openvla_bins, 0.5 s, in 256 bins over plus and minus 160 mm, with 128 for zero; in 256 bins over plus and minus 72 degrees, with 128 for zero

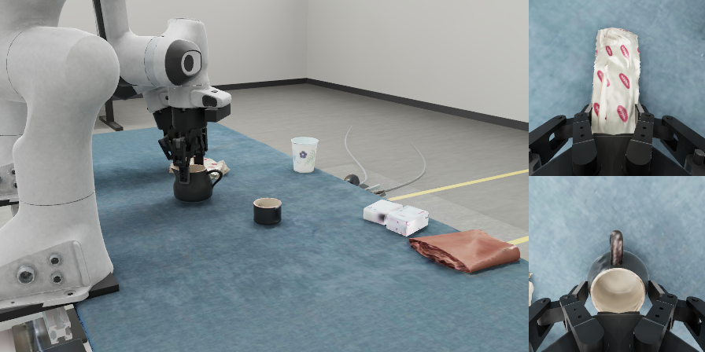R -161 -5 1224, 0 95 30, -26 29 -92, 75. L -203 -31 1435, 32 93 17, -37 29 -88, 46. Camera 427, 0 -95 -30

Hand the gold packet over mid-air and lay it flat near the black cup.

128 129 128 128 128 128 255 128 125 127 128 128 128 17
